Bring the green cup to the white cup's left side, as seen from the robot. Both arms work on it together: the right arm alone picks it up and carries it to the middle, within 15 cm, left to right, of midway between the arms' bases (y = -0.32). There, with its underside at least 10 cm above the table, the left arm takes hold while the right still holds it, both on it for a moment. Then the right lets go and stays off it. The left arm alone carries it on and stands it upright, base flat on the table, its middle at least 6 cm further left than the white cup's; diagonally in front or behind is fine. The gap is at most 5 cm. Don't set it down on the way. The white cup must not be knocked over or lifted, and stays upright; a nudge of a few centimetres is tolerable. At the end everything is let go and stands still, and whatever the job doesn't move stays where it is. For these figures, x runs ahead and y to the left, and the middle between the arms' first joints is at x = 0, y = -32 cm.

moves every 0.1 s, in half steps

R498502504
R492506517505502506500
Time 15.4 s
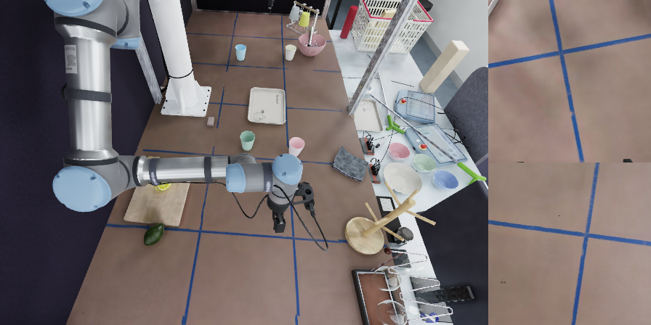C555 R533704326501600497508497400089 L552703726493600501477499403088

R480514536509504511500
R467522562516508518500
R454528590523510526500
R440530617530514533500
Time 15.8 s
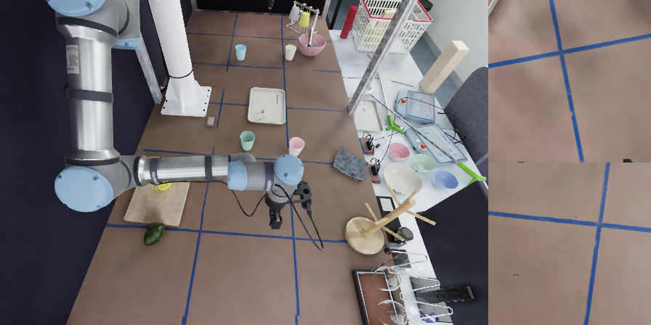C555 R529706332494600503505503400089 L552703726493600501477499403088

R429532643534520538500
R420530666539524546500
R412524687544530550500
R410516703546536553500
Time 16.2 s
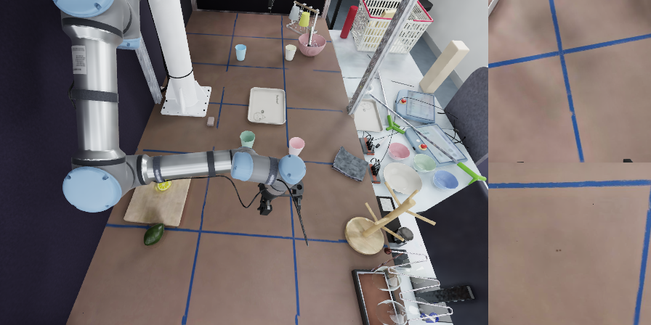C555 R520711351477595520493519402089 L552703726493600501477499403088

R411506715547544557500
R416498725545550557500
R425490730543556560500
R437486730541562558500
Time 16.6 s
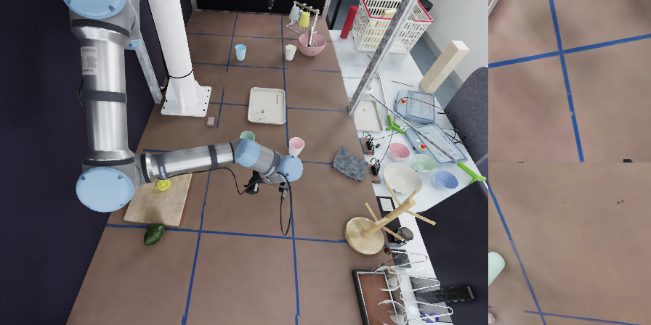C555 R510711374463583540472531409089 L552703726493600501477499403088

R451484729537568558500
R466486721530572555500
R481492709524576554500
R495500694516578551500
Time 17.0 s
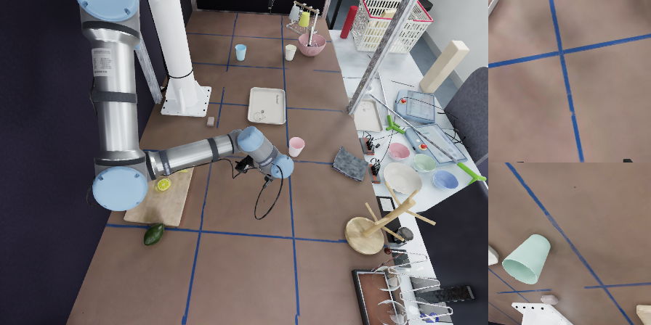C555 R504709404460564566436532430089 L552703726493600501477499403088

R505510676509580545500
R515522657503580542500
R519534637494578537500
R522544612487576532500
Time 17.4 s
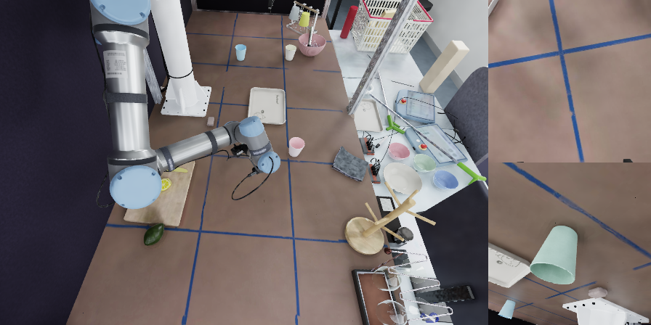C555 R505712424473556578412519456089 L552703726493600501477499403088

R522552590483572528500
R520558570479566524500
R516560551476560519500
R510558535474554517500
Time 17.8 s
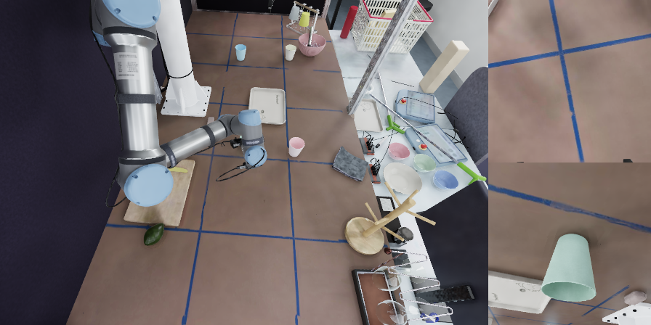C555 R507718433490560579402506483089 L552703726493600501477499403088

R506556521473548513500
R503550512475540509500
R500542504477534507500
R498532500480526504500
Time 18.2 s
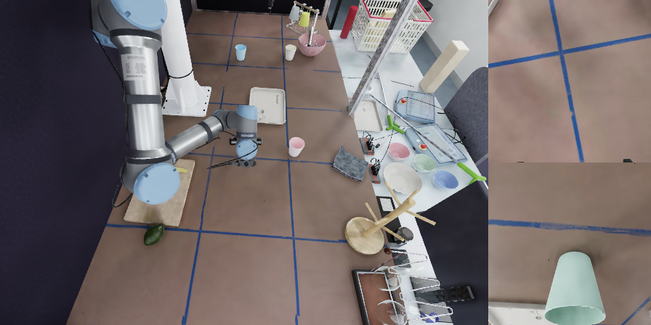C555 R508725435501568573400501500089 L552703726493600501477499403088

R498522500486518504500
R498514500492510503500
R498508502496506500500
R500504502
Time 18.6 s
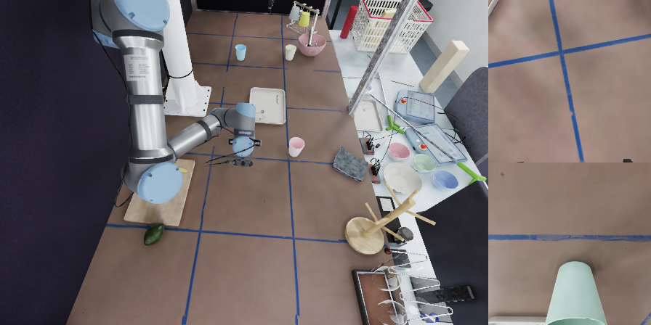C555 R508727435504572570400500506089 L552703726493600501477499403088

hold
hold
hold
hold
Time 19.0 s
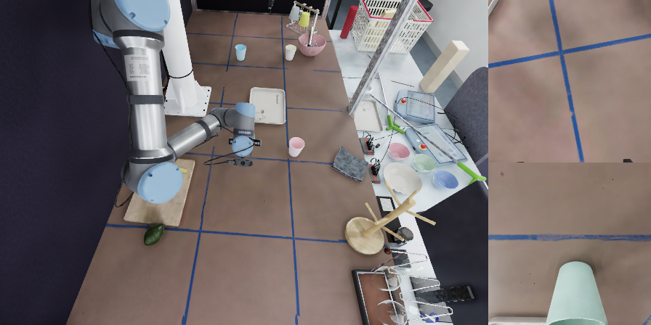C555 R508727435505572569400500507089 L552703726493600501477499403088

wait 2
R505504510
R510510519
R515516527
R518520532
R517520530
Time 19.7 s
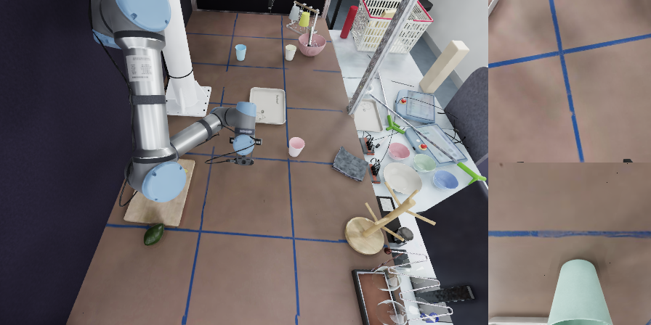C555 R509728438505572570400500507089 L552703726493600501477499403088

R513524529
R511526525
R506528521
R504528520
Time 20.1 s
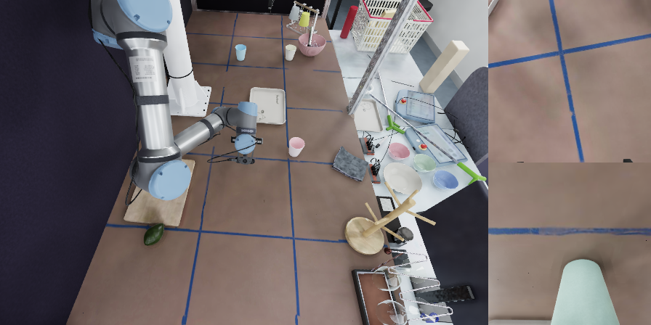C555 R510731441505572569400500507089 L552703726493600501477499403088

R504526518
R504524516
R504522516
R504520514
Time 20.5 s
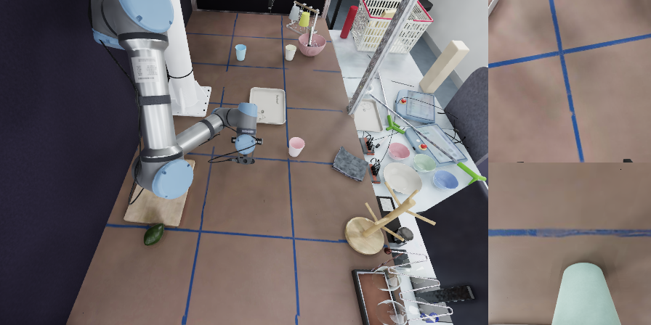C555 R510734443505572569400500507089 L552703726493600501477499403088

R501520512
R501518512
R501516510
R503514510
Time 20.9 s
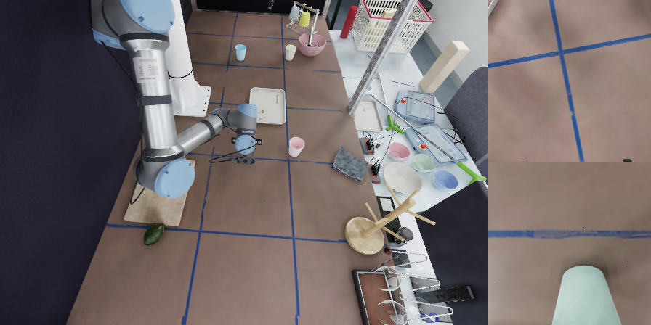C555 R510736444505572569400500507089 L552703726493600501477499403088

R503512508
R503512508
R503510508
R503510506
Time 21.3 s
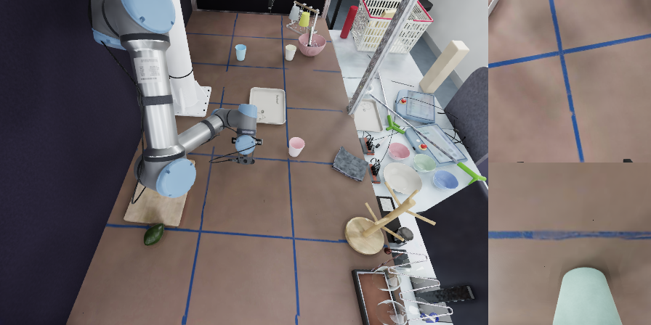C555 R511737445505572569400500507089 L552703726493600501477499403088

R501508506
R500508504
R500508504
R503508506
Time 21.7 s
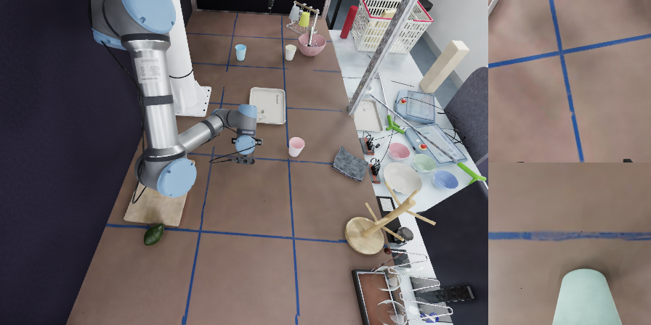C555 R510738445505572569400500507089 L552703726493600501477499403088

R503508506
R503508506
R503508506
R503508506
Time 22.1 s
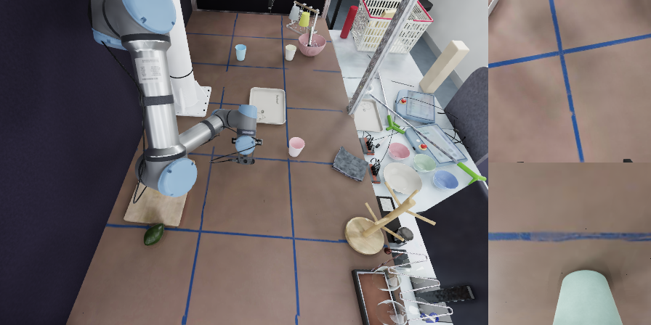C555 R511739446505572569400500507089 L552703726493600501477499403088

R501508506
R500506504500498502460
R500504502500498502460
R502502502500498502460
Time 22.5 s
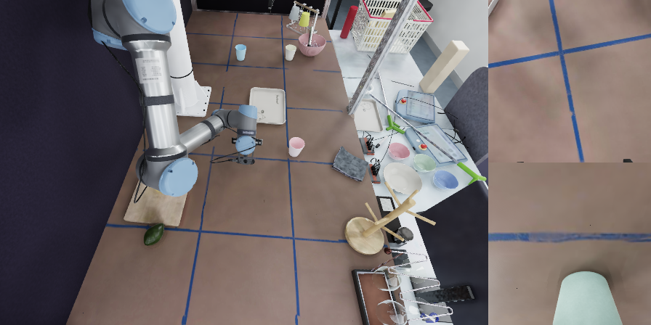C555 R510740446504572570400500506083 L552703726493600501477499403088

hold
R504498500500500500460
R504498500500500500460
R502498500500500500460
